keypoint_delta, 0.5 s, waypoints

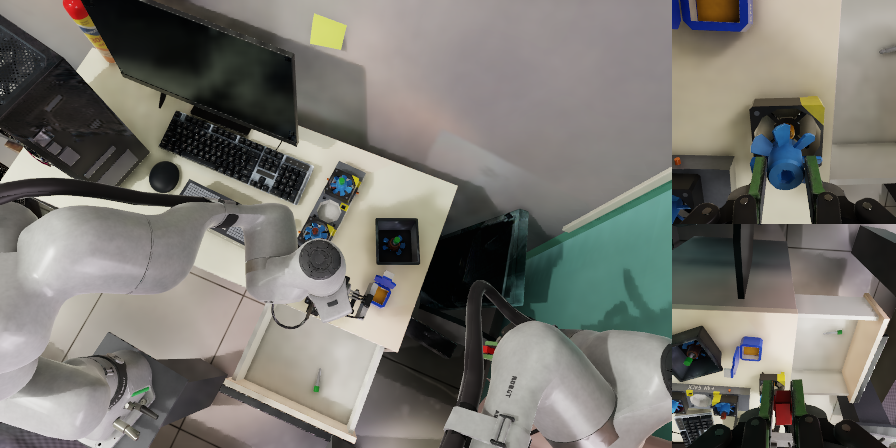R 289 821 5, -25 96 8, -30 0 -95, 12. L -23 1045 146, 0 100 -1, -38 -1 -92, 27. Camera 1147, 1 96 29, 100 -1 0

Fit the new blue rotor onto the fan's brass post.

R500499500497501489504501512 L496527499509501527489500477
